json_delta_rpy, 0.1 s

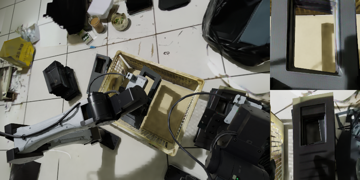R 274 -240 220, 47 -1 -88, -4 -100 -1, 98. L 247 62 176, 44 -1 -90, -4 -100 -1, 84. Camera 198 -131 756, 11 36 -93, 39 -87 -29

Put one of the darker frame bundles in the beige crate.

{"left": {"position": {"x": 0.5, "y": -0.1, "z": 0.1}, "rotation": {"roll": -0.3, "pitch": 0.1, "yaw": -0.1}, "grip": 0.44}}
